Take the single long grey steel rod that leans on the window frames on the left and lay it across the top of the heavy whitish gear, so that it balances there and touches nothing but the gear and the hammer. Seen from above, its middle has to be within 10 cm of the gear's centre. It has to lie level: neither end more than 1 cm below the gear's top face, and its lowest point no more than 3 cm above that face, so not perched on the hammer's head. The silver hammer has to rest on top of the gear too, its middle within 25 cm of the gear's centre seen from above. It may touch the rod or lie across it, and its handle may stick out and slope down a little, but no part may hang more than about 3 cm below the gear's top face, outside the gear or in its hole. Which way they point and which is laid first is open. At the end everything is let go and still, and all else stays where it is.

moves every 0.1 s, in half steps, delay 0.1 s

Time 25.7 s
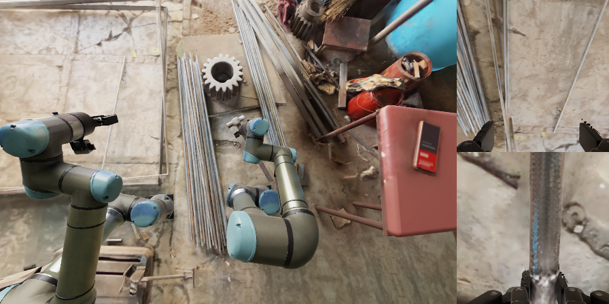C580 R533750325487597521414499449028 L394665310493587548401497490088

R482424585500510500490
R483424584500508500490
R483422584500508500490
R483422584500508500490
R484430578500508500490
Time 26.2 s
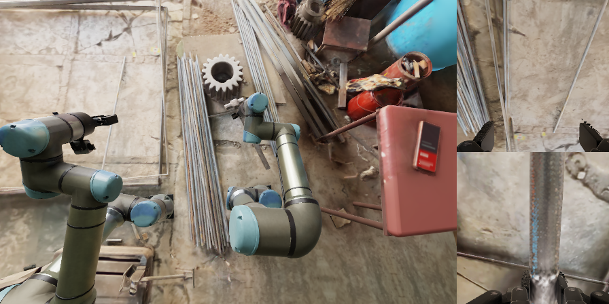C580 R529732344488597522411499455028 L394665310493587548401497490088

R484436572500506500490
R490464542
R497484518
R500504497
hold
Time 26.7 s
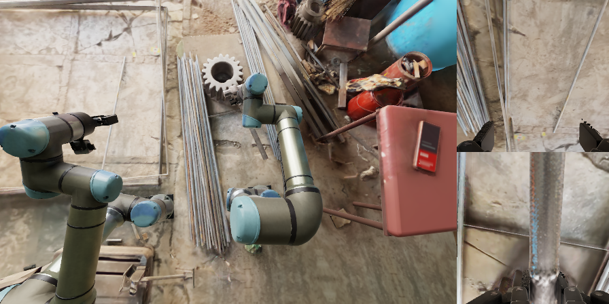C580 R527722356489597523409499458028 L394665310493587548401497490088

hold
R499500514500504500490
R496500555500514500490
R489500610502528499490
R482508660502540499490
R468522684502548499490
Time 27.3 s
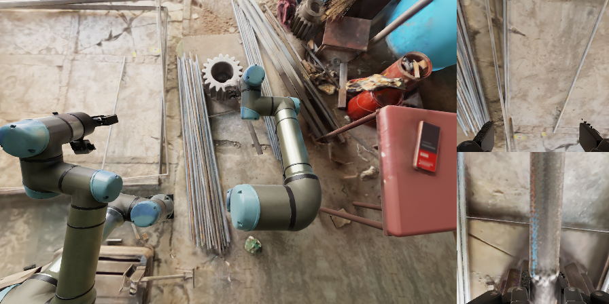C580 R526722368492597524405500469028 L394665310493587548401497490088

R460538691503550500490
R455548672506546501490
R461550638506538501490
R472536588503524500490
R486518540500512500490
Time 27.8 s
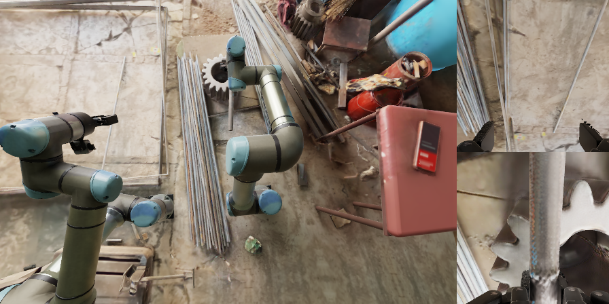C580 R518731405501596528400500503028 L394665310493587548401497490088

R496504508
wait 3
R503500500
R504500499
R507500499
R507500499
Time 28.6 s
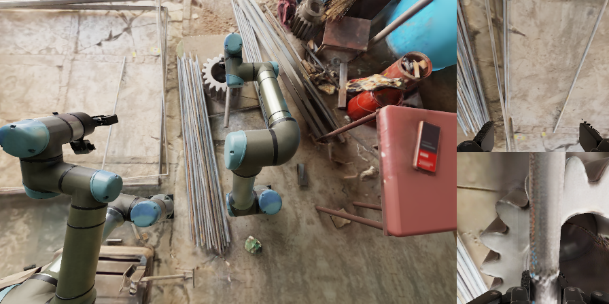C580 R517733408502596528400500506028 L394665310493587548401497490088

R507500499
R506498498
R507498499
R507496499
R507498499
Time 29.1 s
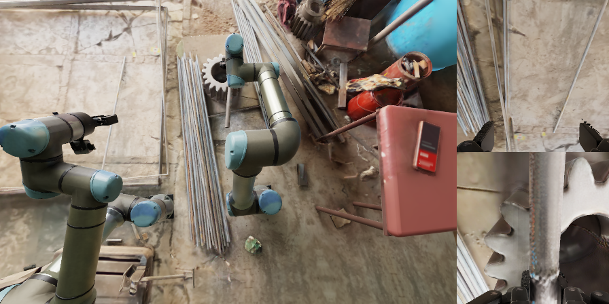C580 R518733408502596528400500506028 L394665310493587548401497490088

R506498498
R506496501
R506496501
R507496499
R506496498
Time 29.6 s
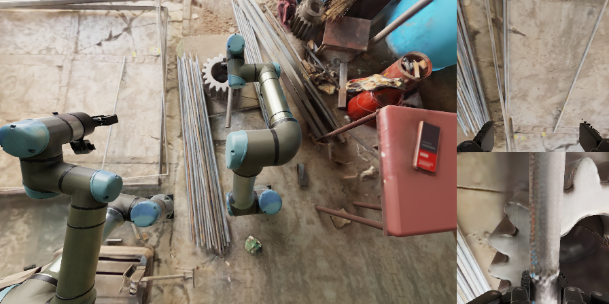C580 R520733408502596527400500506028 L394665310493587548401497490088

R504496499
hold
hold
hold
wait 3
R500502500
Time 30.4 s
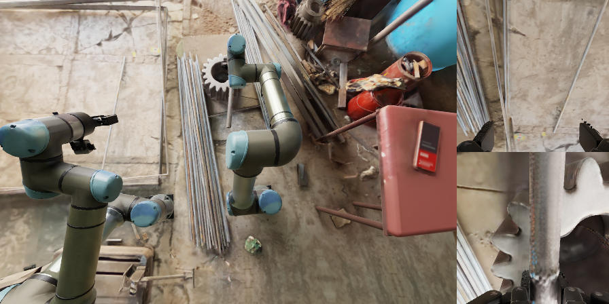C580 R520733408502596528400500506028 L394665310493587548401497490088

R500504500
R500506500
R499508498
R499508498
R499510498
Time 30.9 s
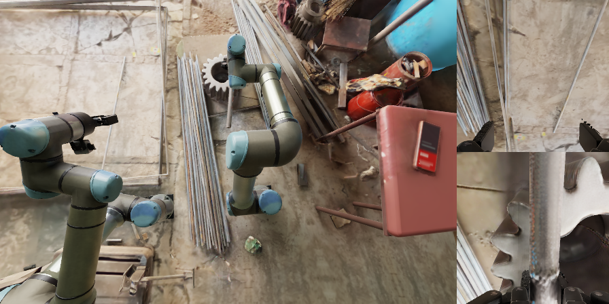C580 R520733408502596528400500506028 L394665310493587548401497490088

R500510500
R500512500
R500512500
R500512500
R500512500
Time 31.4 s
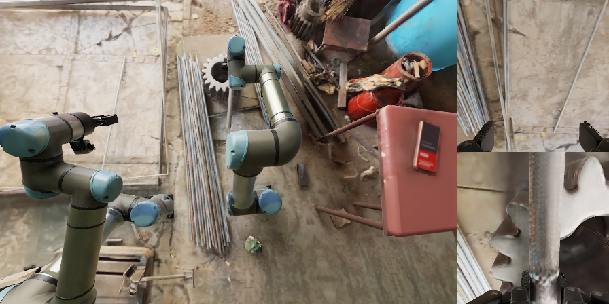C580 R520734408502596528400500506028 L394665310493587548401497490088

R500512500
R499512498
R499512498
R499512498
R500510500
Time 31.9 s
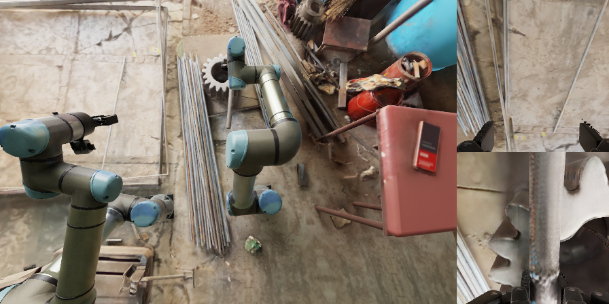C580 R520735408502596528400500506028 L394665310493587548401497490088

R500512500
R500500500
hold
hold
hold
hold
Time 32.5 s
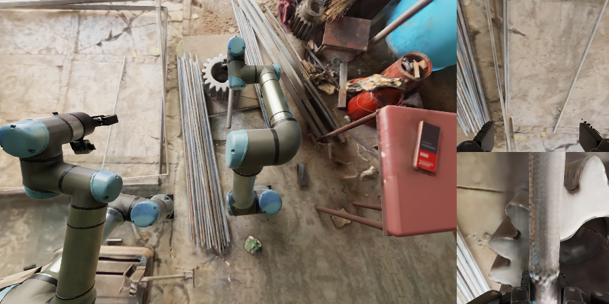C580 R520735408502596528400500506028 L394665310493587548401497490088

R500502500500500500520
R500502500500500500520
R500502500500500500520
R500504497500500500513
hold
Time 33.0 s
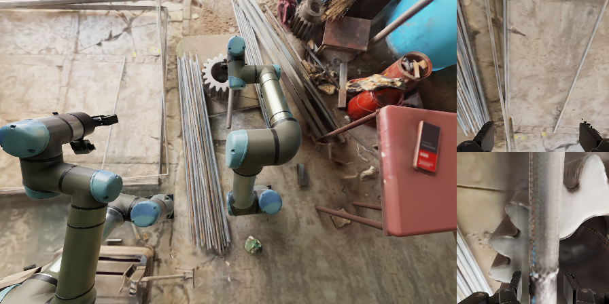C580 R520735408502596528400500506047 L394665310493587548401497490088

hold
hold
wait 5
R501476502
R500452500
R513416494
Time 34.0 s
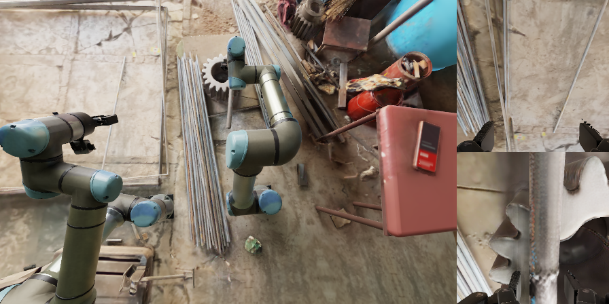C580 R520734408502596528400500506048 L394665310493587548401497490088

R527400488
R556398477
R575410469
R592420461
R592424461
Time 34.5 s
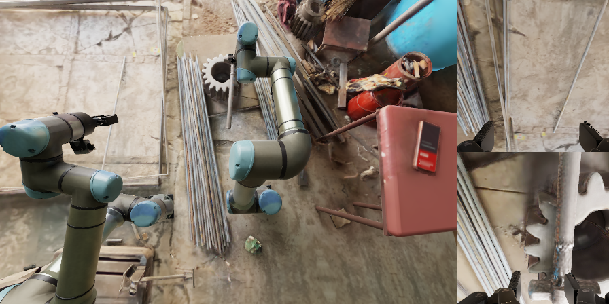C580 R531713403502596529400500506048 L394665310493587548401497490088

R592424461
R591424459
R592424458
R592426458
R582434464
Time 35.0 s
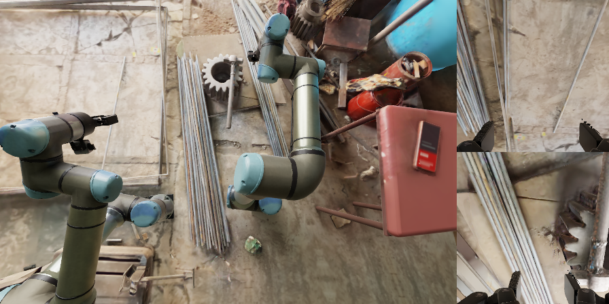C580 R552696394502596528400500506048 L394665310493587548401497490088

R570442471
R539466484
R518486493
hold
hold
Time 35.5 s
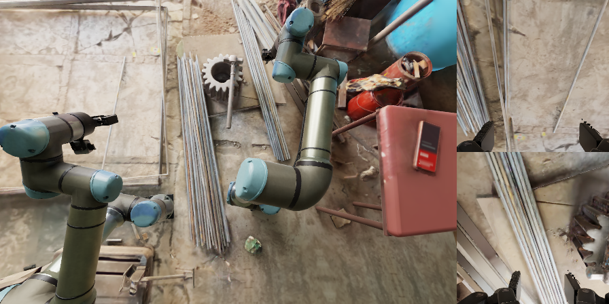C580 R563687389502596529400500506048 L394665310493587548401497490088

L495512507
L478544526494502502500
L450594549488504505500
L416644561479506507500
L385686556477506503500
L357718534476508502500
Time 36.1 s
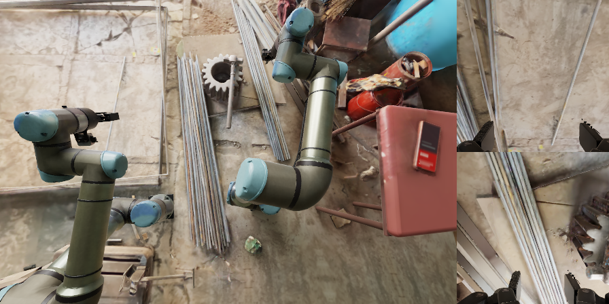C580 R563687389502596529400500506048 L383683319492591541400494493088

L342736503479508497500
L343738466481508495500
L357724436485508491500
L383694420488506492500
L415650422492506491500
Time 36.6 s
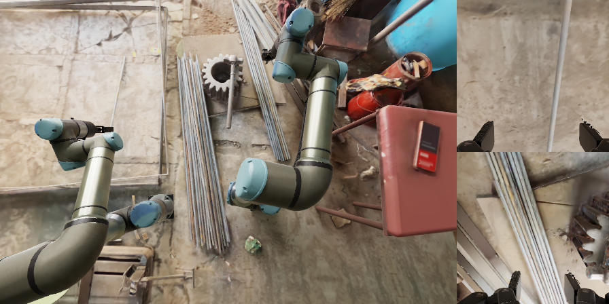C580 R563687389502596529400500506048 L350734315497596527400496500088

L450594445495502494500
L478542474
L495510494
hold
hold
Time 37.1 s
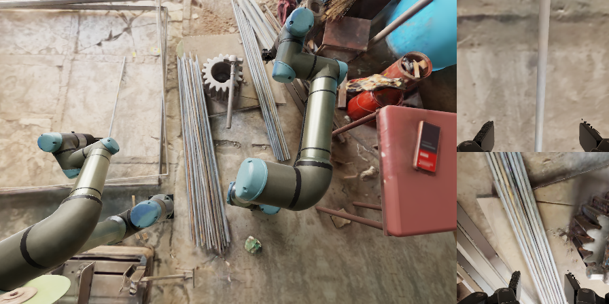C580 R563687389502596529400500506048 L341750306500597525400500501088

hold
L499510498500502500460
L496520498500502500460
L494530499500502500460
L494534502500500500467
L496534501500500500482
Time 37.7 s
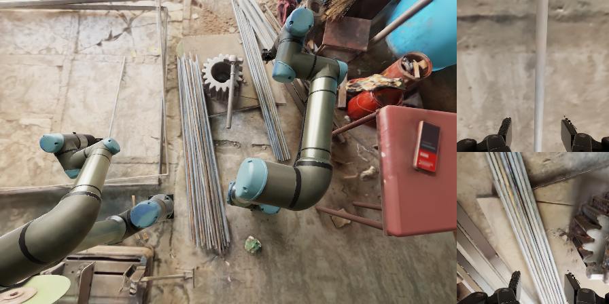C580 R563687389502596528400500506048 L341754306501597525400500502050

L496534501500500500492
L497532500
L498526501
L498520501
L498518501
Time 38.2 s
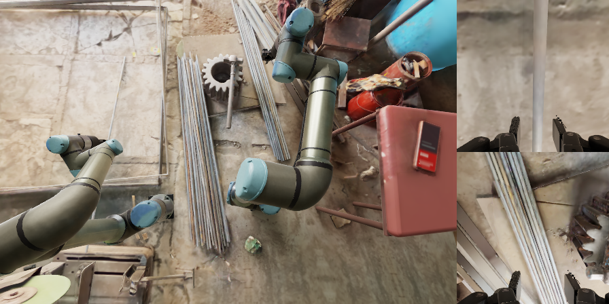C580 R563687389502596528400500506048 L340760306500597525400500502037

L498518501
L500518500
L501514502
L500514500
L501508502500500500463
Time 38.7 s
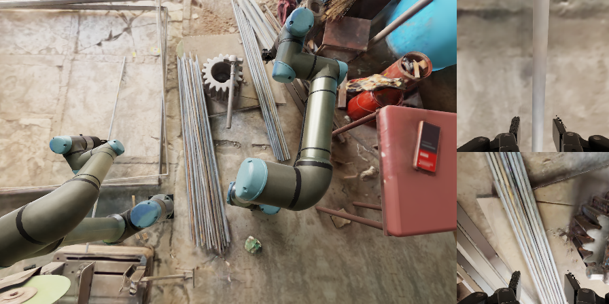C580 R563687389502596528400500506048 L340764307500597525400500502037

L500506500500500500463
L500502500500500500465
L500500500500500500481
L500500500500500500488
L500500500500500500488
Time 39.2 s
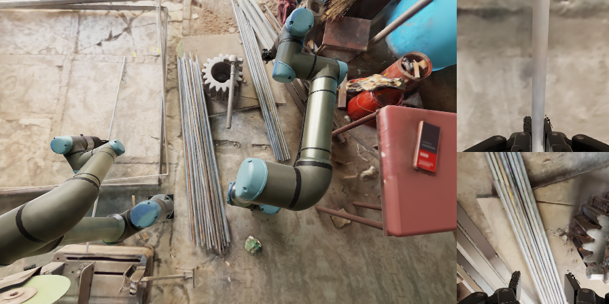C580 R563687389502596528400500506048 L340765307500597525400500502013

L500500500500500500488
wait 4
L501490502503500500490
L501480502506500501490
L501460502510500500490
L497448503514500499490
L497460503512500498490
L498482501
L500496503
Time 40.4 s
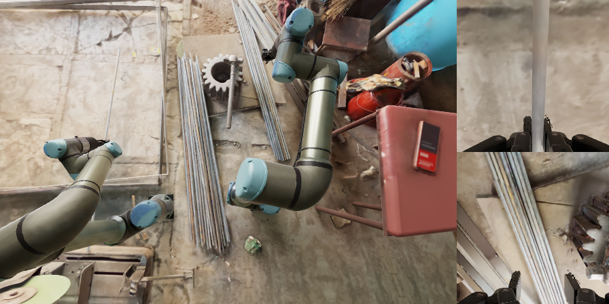C580 R563687389502596528400500506048 L340758307501595531400501502013

hold
L500496503
L500496503
L500496503
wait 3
L499486521504500502490
L500472544508500501490
L501448580516500500490
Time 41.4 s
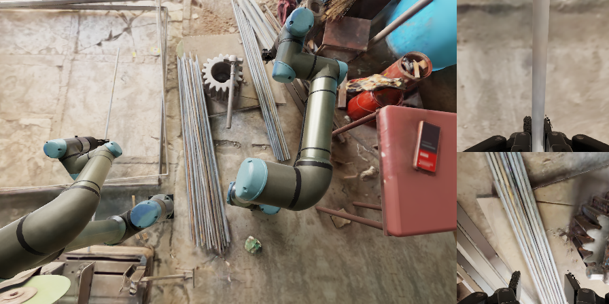C580 R563687389502596528400500506048 L340756309501594533400500502013

L502436597520500499490
L503430611517500499490
L504430608513500500490
L505430610
L504430608
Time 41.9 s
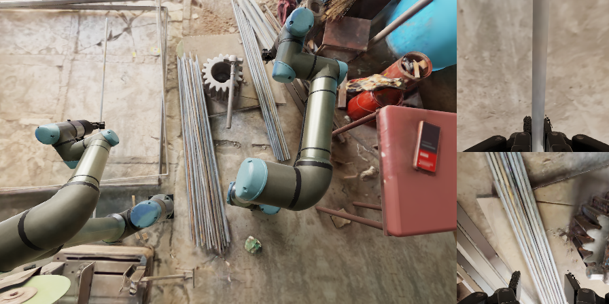C580 R563687389502596528400500506048 L341741331501590544400500502013

L501436602
L502442594
L502468556
L502488524
L499504498
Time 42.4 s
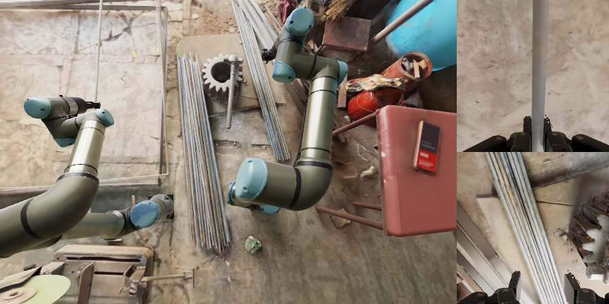C580 R563687389502596528400500506048 L341728350501589545400500502013

L499504498
hold
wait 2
L507500512
L537500548497502500490
L581500599495502497490
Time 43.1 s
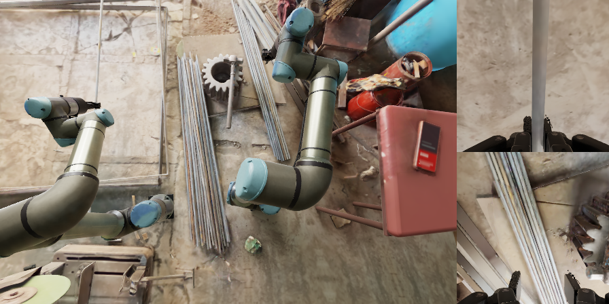C580 R563687389502596528400500506048 L342729351501590544400500502013

L635502645492502496490
L686504676492502496490
L740506691490504498490
L670504624493502498490
L702508616493502501490
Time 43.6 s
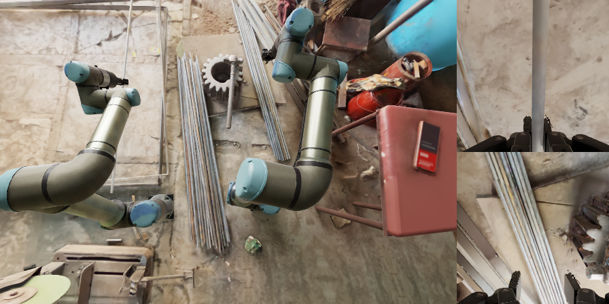C580 R563687389502596528400500506048 L378729385504592539400503504013

L748512612494500502490
L733506604
L737510577496502501490
L767512560
L749508554
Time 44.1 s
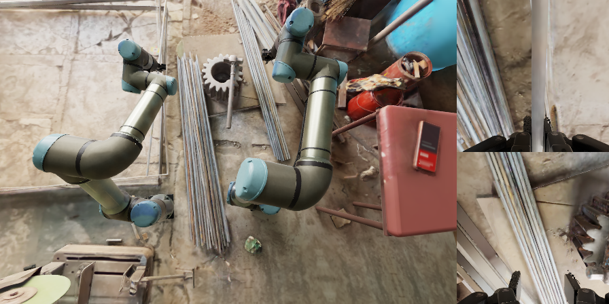C580 R563687389502596528400500506048 L426731406503594535400502505013

L732512524500502503490
L732512508
L716510504
L669510491501502502490
L638508485
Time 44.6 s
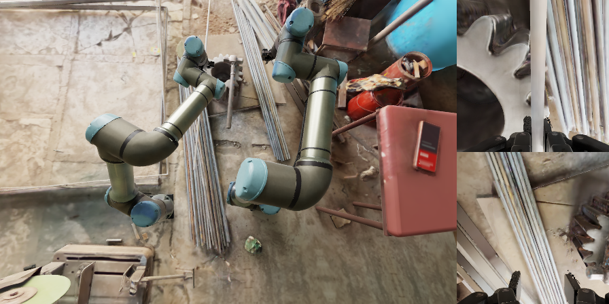C580 R563687389502596528400500506048 L479734412503594535400501506013

L649504483
L564504489
L514500499
hold
hold
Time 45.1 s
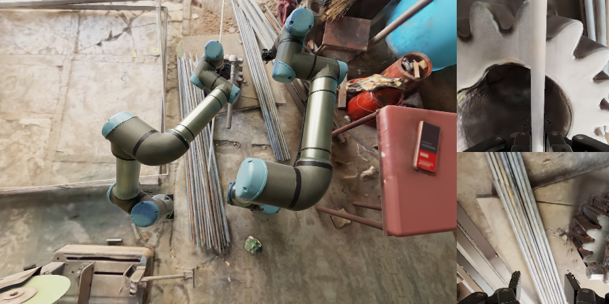C580 R563687389502596528400500506048 L499735409503594535400500507013

hold
L500502500
L500504500
L500506500
L500506500
L500508500
L500506500
L500508500
L499506498
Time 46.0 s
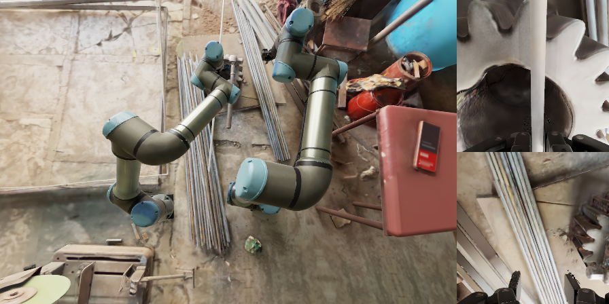C580 R563687389502596528400500506048 L499736410503594535400500507013

L499508498
L499506498
L500506500
L500508500
L500508500
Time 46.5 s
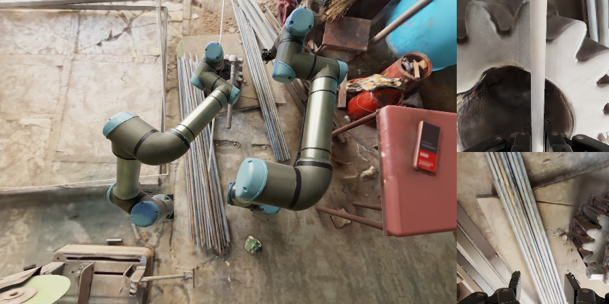C580 R563687389502596528400500506048 L499737409503594535400500507013

L500506500
L500506500
L500508500
L500508500
L499508498
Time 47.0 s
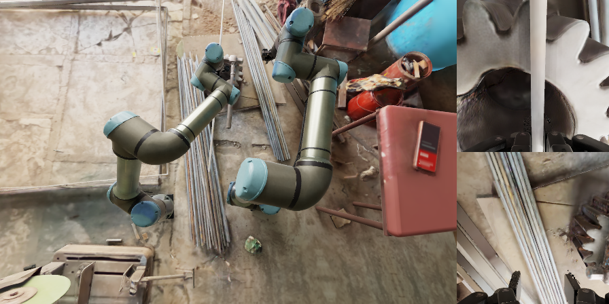C580 R563687389502596528400500506048 L499739410503594535400500507013

L499506498
L499508498
L500506500
L500508500
L500508500
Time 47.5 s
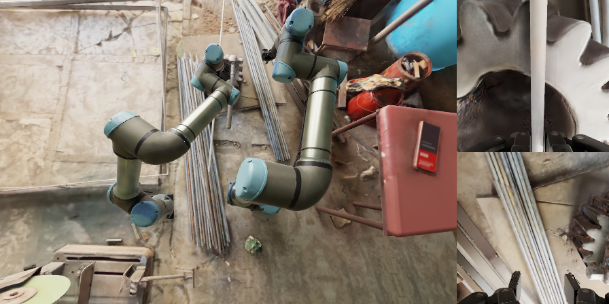C580 R563687389502596528400500506048 L499740410503594535400500507013

L500508500
L500500500
hold
hold
hold
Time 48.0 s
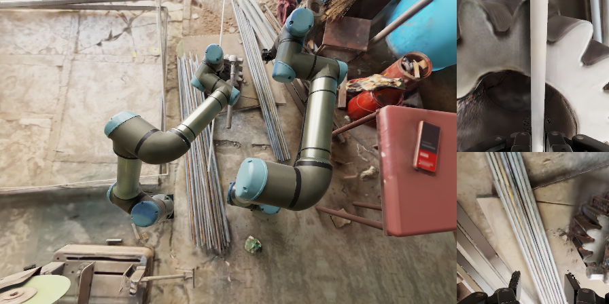C580 R563687389502596528400500506048 L499740410503593535400500507013

hold
L500500500500500500517
L500500500500500500517
L500500500500500500517
L500500500500500500507
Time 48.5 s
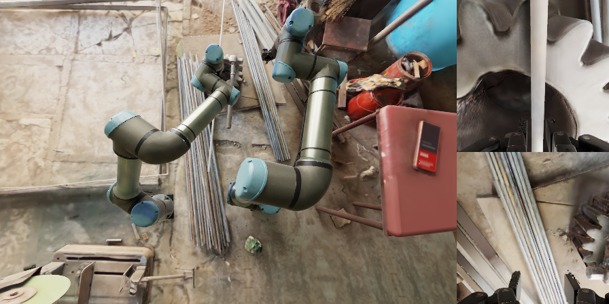C580 R563687389502596528400500506048 L499740410503593535400500507026

hold
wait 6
L500476500
L500450500
L495408491
L489386483
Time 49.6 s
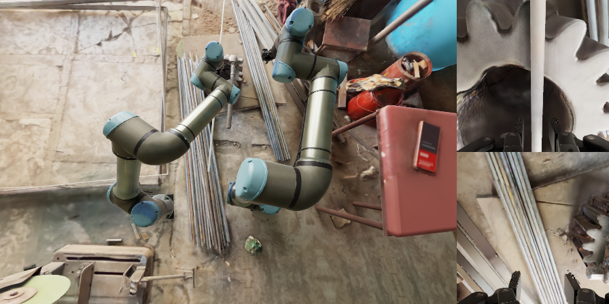C580 R563687389502596528400500506048 L499735410503594535400500507029

L476376465
L469380453
L467398450
L472412456
L484450474
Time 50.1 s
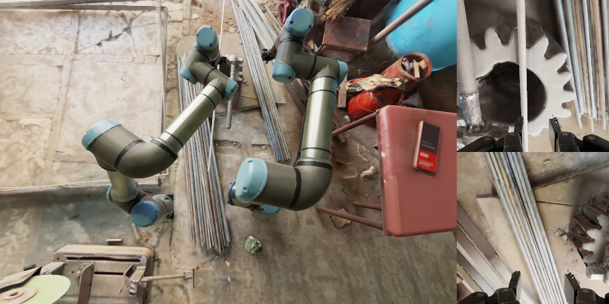C580 R563687389502596528400500506048 L493710401503593535400500507029

L493478488
hold
hold
hold
hold
